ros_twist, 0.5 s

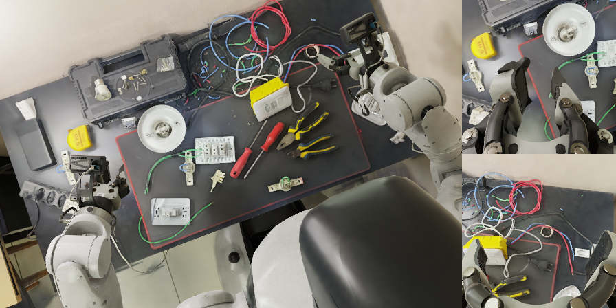R 458 -237 256, 81 14 -57, 16 -99 0, 121. L 360 370 223, 63 -25 -73, -37 -93 0, 23. Camera 250 111 1110, 6 -2 -100, -34 -94 0

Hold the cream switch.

right_twist: {linear: {x: 0.000, y: 0.000, z: 0.000}, angular: {x: 0.00, y: 0.00, z: 0.00}}
right_gripper: {position: 0.121}
left_twist: {linear: {x: -0.028, y: -0.103, z: -0.063}, angular: {x: 0.12, y: 0.29, z: 0.00}}
left_gripper: {position: 0.023}
